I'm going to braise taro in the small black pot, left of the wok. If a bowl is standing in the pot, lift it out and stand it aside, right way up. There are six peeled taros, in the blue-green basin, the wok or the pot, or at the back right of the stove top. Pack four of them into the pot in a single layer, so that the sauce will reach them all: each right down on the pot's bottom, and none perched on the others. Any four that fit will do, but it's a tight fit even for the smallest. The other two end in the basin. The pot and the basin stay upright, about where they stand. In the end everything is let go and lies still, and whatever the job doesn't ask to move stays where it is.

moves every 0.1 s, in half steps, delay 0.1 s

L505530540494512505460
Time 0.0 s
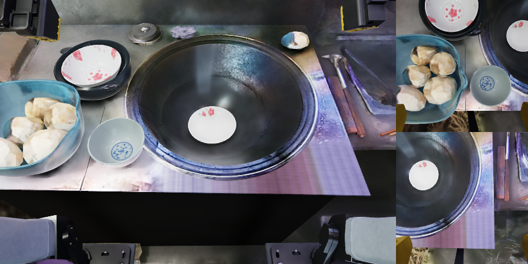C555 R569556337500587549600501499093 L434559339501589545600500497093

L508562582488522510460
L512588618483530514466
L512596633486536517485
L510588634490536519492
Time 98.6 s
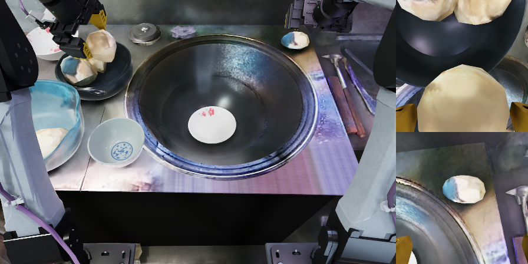C555 R578602408509575565599500486093 L439599390522595523527471592075

L495496535514482501490
L495494528513490503490
L495494525513494503490
L496494524512496505490
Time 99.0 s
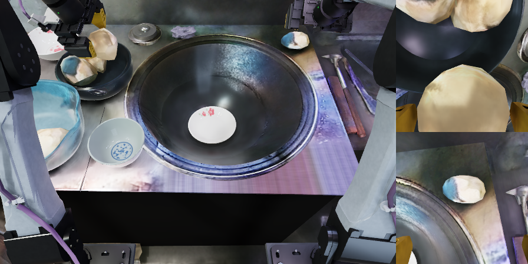C555 R578602408509575565599500486093 L439600392521594525518471594075

L496492524512496505490
L497492521511498504490
L498490517510500502490
L499490511507500502490
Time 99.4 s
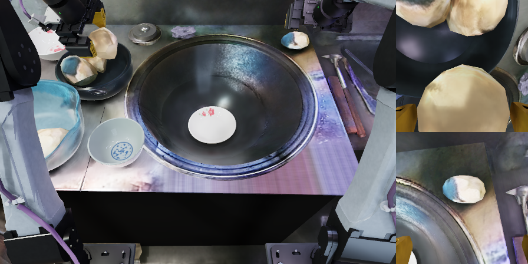C555 R578602408509575565599500486093 L439601394519594528517469593075

L499492506
L500492500
L502494499
L500494497
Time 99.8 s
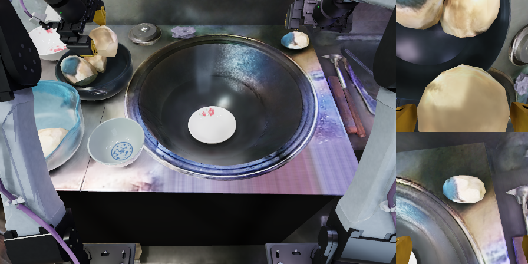C555 R578602408509575565599500486093 L439601396519593530517467593075

L500492497
L502492499
L500490500
L500490500
L500490500
L500492500
L500490500
L500492500
L500492500
L500492500
L500492500
L500492500
L501522502496502501490
L504552502490506500490
L504574505484506500490
L505592506482508500490
L502596506482508500490
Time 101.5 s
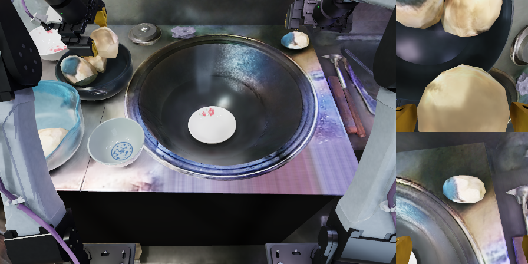C555 R578602408509575565599500486093 L439602396519594529518468593075

L501594507482506500490
L500578510486506499490
L500564510489504499490
L501562507490504500490
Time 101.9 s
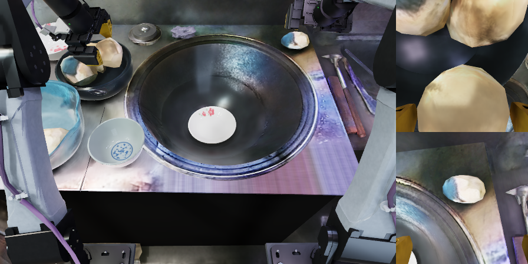C555 R578602408509575565599500486093 L440610397520595523518473595075

L499562506490504500490
L501564507490504500490
L501566507489504499490
L500562510492504499490
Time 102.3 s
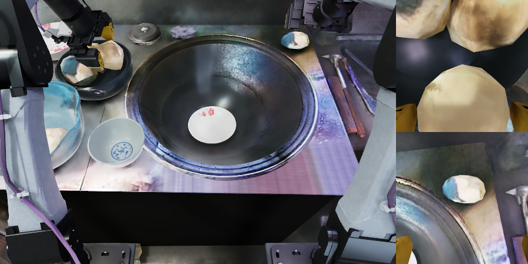C555 R578602408509575565599500486093 L440613397520596522519475595075

L499556511492504499490
L497552513493504501490
L497552513493504501490
L498552504492504499490
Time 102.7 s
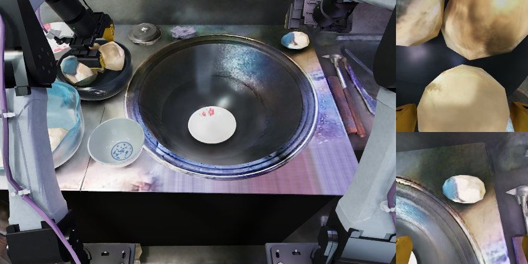C555 R578602408509575565599500486093 L440615399520596522519474595075

L500552500492504499490
L499550498492504499490
L499550498490504500490
L499550498490504500490
L499550498490504500490
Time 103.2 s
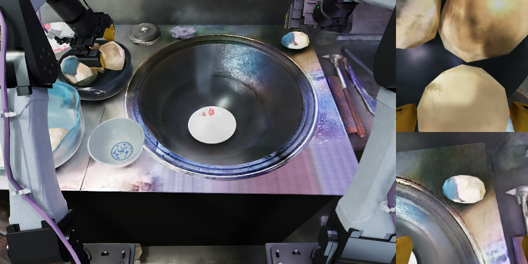C555 R578602408509575565599500486093 L439615400520596522519474595075

L499544496492504499490
L500528497
L499508498
hold
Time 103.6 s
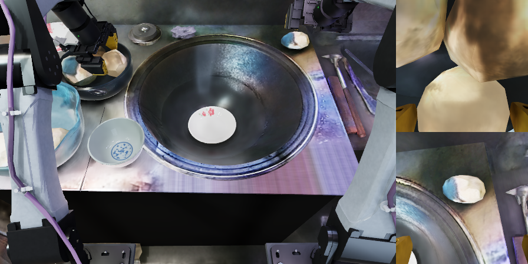C555 R578602408509575565599500486093 L439621399520596518520478595075

hold
L500498500500498500514
L500498500500498500511
L499500498500498500510
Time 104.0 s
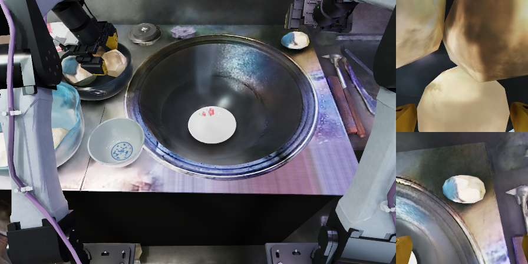C555 R578602408509575565599500486093 L439621399520596518521478595080

hold
hold
hold
R513522513515488508500 L491474492503496500500
R526544525530474517500 L480450485507494502500
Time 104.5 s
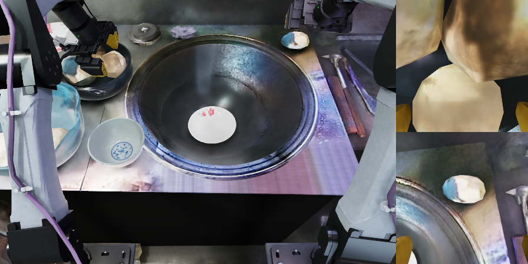C555 R578602408509575565599500486093 L439621399520596518521478595085

R531550537539468519500 L474412475515492511500
R535536552549466519500 L469374469522492521500
R519520560549468512500 L464340463530490540500
R499528555542470510500 L464326460535490554500
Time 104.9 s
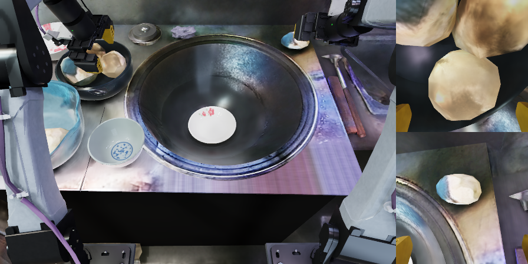C555 R585608408496566575599511495093 L438611396516596524521473594085

R491534539526476507500 L469348456530488555500
R487532529517482504500 L477374460525490552500
R492526522510488502500 L477416469516490544500
R497528518506492501500 L472444476509490536500
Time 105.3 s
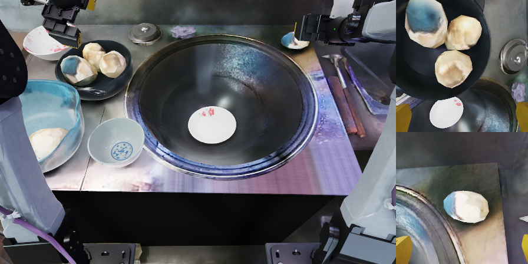C555 R584608412487556582599514506093 L435586390493591541526462589085

R499534514503494500500 L476472484505490525500
R500536513503494500500 L481486487503492516500
R502532512 L488488489500494510500
R502522506 L491486492504496507500
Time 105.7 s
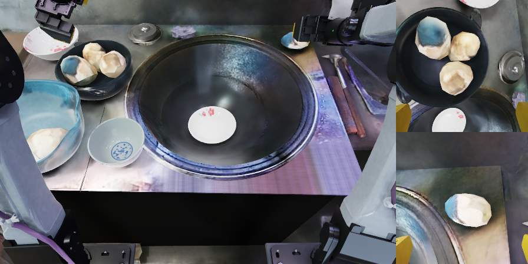C555 R583610413485555582599514508093 L433582388482589542528464589085

R504504505 L494484492504496507500
R503492503 L495484494502498506500
R500494503 L496486495
L499490496
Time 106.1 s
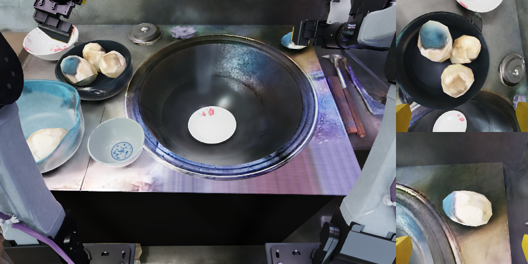C555 R584612414484555582599514509093 L432582388480588542528464589085

L499494496
hold
hold
hold
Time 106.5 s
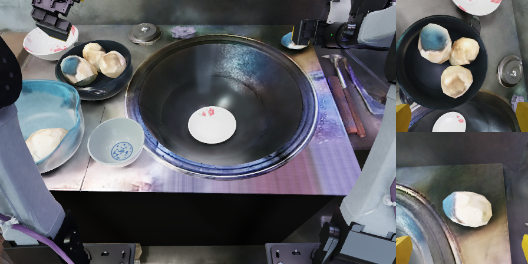C555 R584612414484554582599514509093 L432580388479588543528463589085

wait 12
R493522516497498500500
R484546531496496501500
R486546530494496502500
R480558529493494501500
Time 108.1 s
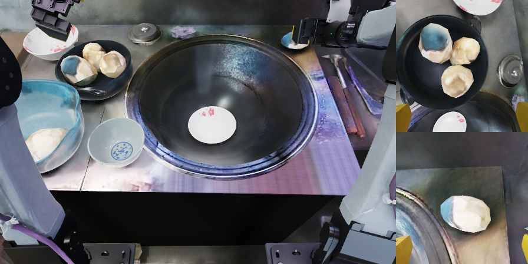C555 R584614417484554583599514509093 L432580387479588543528463589085

R476550533496494501500
R479534531
R479532531
R482530528499494498500
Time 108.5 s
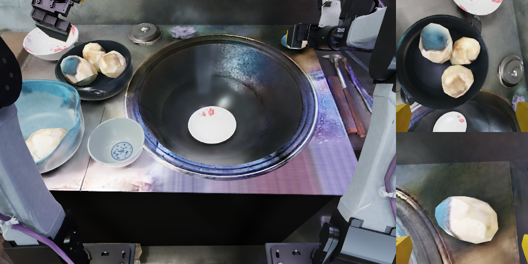C555 R583620421483555581598514511093 L432580387479588543528464589085

R483530532
R484528521
R484530516
R486530514
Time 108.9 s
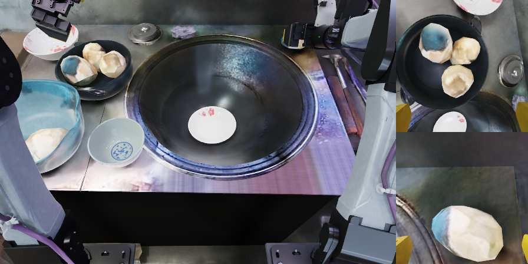C555 R582621425482554582598514512093 L432580387479588543528464589085

R488530517
R489532515497496500500
R487536513
R486536512
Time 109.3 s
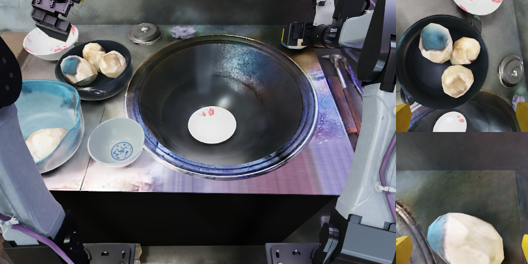C555 R582623428482553583598514513093 L432580387479588543528464589085

R486528509
R485524504
R484520503
R486520502
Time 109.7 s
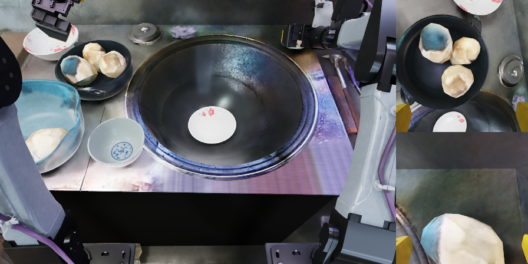C555 R583624429482553583598514513093 L432580387479588543528464589085

R486520502
R484522500
R486520499
R490516498
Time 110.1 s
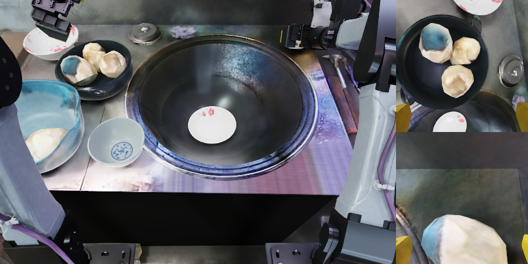C555 R582625429481554582598514513093 L432580387479588543528464589085

R496508498
hold
hold
hold
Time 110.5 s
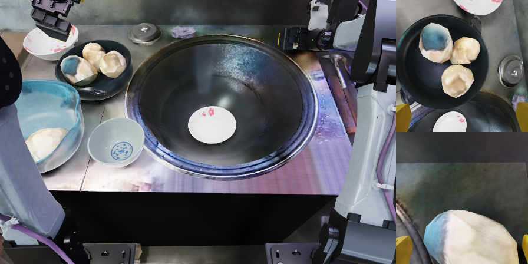C555 R580627429481555581598514514093 L432580387479588543528464589085

R503498500500500500460
R502498499500500500460
R500498500500500500460
R500498500500500500460
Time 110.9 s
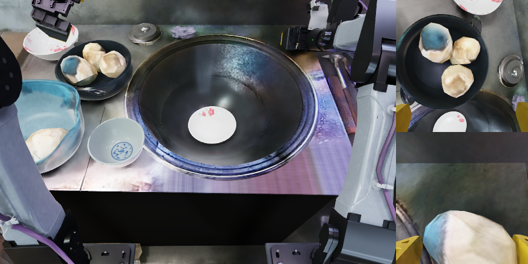C555 R580627429481555581598514514075 L432580387479588543528464589085

R503498500500500500460
hold
hold
hold
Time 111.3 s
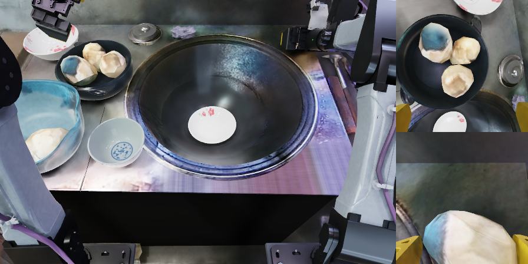C555 R580627429481555581598514514075 L432580387479588543528464589085

hold
R491474495503500500490
R480448488507498499490
R462424477511496501490
R445400465514494504490
R413374448524492514490 L536484493503514482483
R390348440536490525490 L572468487506530464483
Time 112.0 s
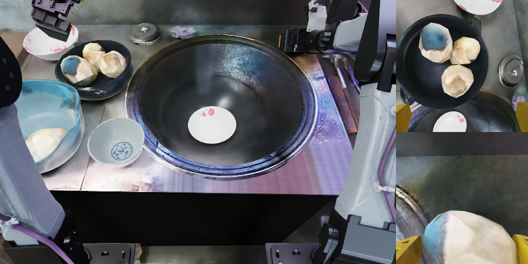C555 R576626424479557579598515515075 L433580387480588543528463589081

R377330433545488535490 L603452480509544448491
R374316439552488540490 L619434471511552441500
R376312439554486543490 L627424468511558439500
R375316435551484546490 L629422468512560436500
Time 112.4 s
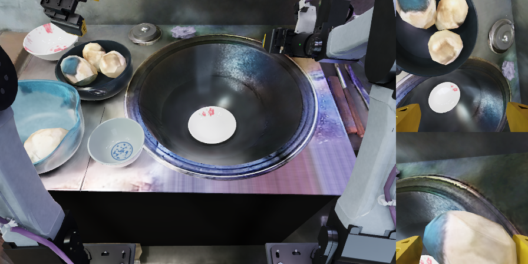C555 R558615411467548581594528521075 L445577385507589545532455583069

R376320429549480550490 L632418468510560434500
R375324422548478551490 L633408470513560432500
R376326416543476552490 L636406470512562430500
R376328410542474554490 L636414470509562430500
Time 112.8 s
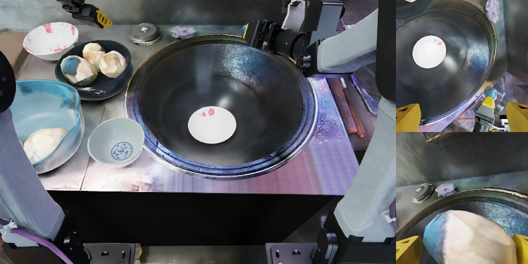C555 R539600400452529583583544533075 L462569381545580540536443574069

R378326406539470556490 L623430473506556435500
R380330402537468557490 L609446475501550442500
R396342407532470554490 L584456479500540453500
R412354412528472549490 L564456486504532461500
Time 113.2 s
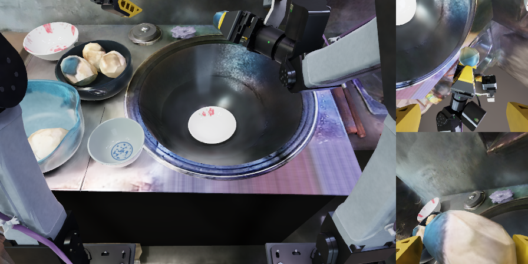C555 R519585388436508576565558548075 L479561378574562527534432565069

R437374427523478540490 L541464490505522472500
R457390439522484533490 L525472495506514482500
R479412453520490525490 L516478497505510488500
R494426461520496517490 L513482500506508492500
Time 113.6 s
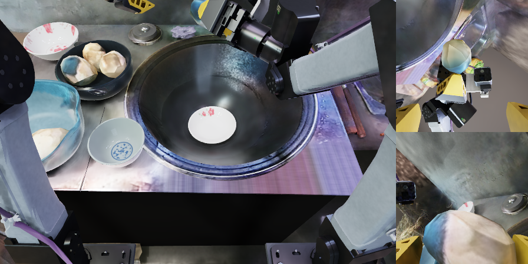C555 R507575381428495569549566557075 L485558376582554520531429563069

R503436466519498513490 L511484501506508492500
R503438469517500512490 L510484502506508492500
R503440469519500510490 L510488502505506493500
R503440469519500510490 L506496501
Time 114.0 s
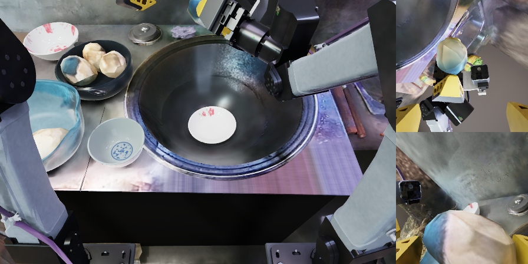C555 R507574380427493568547567557075 L485556376584551520531427561069

R502442475518500509490
R503452485516500507490
R502472493511500504490
R502494499
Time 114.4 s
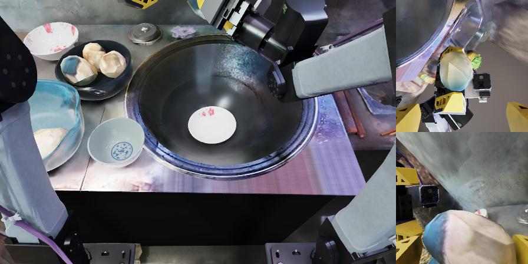C555 R507566377427485567544564563075 L486555376585550519530426560069

R500506500
R501510502 L500504503
R501510502 L500504503
R500508503
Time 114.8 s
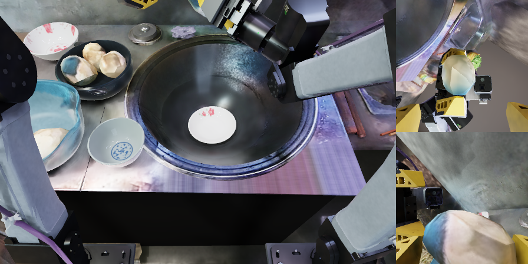C555 R507565376427483566543563564075 L486555376585550519530426560069

R500506503
R500506503
R500506503
R500506503
R500506503
R500506503
R500506503
R500506503
R500506503
R500506503
R500506503
R500506503 L526512500497506503500
R500506503 L551524499494512502500
R501504502 L564530499493516501500
R500504503 L560522500496514501500
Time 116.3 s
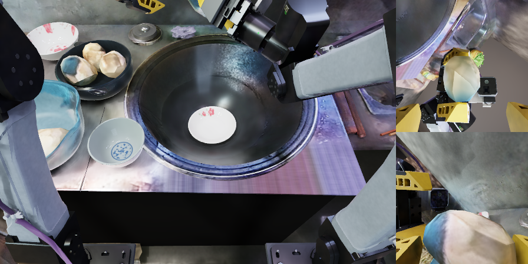C555 R507565376427483566543563564075 L491559376585550513533428561069

R500504503 L531502503501506502500
R500504503 L521492503504504499500
L521490503506504501500
L525496505506506501500
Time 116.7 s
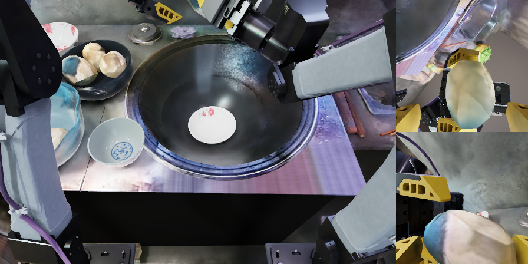C555 R507565376427484566543564564075 L498564375586551506537430561069

L521496503
L515496503503504500500
L509492505
L512492505
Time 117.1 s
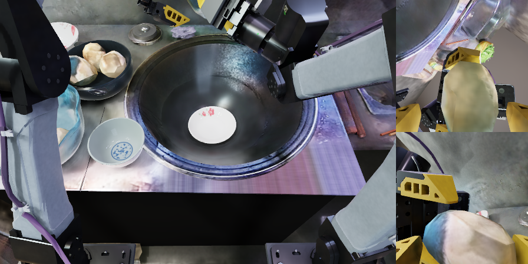C555 R507566377427484566544564563075 L502566375586551503539431561069

L515494503503502500500
L515496503503504500500
L514498504
L508496504
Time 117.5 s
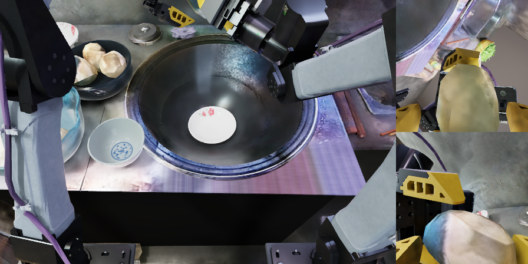C555 R507566377427484566544564563075 L504567376586551502540431560069

L503488500
L500486500
L498484501
L498486501
L498486501
L498486501
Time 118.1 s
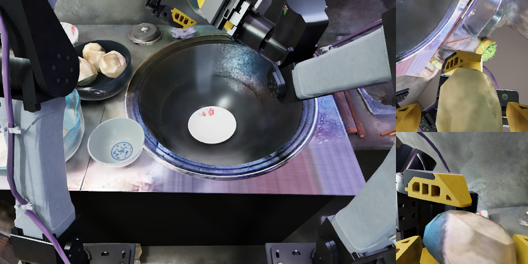C555 R507566377427484566544564563075 L505567376586551501540431560069

L498488501
L497494500
hold
hold
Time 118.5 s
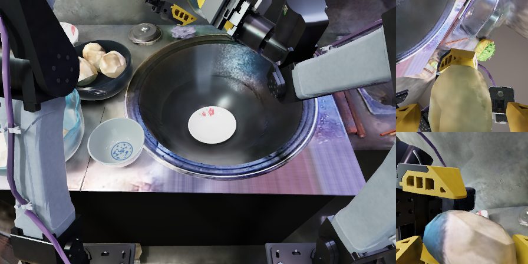C555 R507566377427484566544564563075 L505566376586551502540429558069

hold
L499500498498500501460
L499500498498500501460
L499498498497500500460
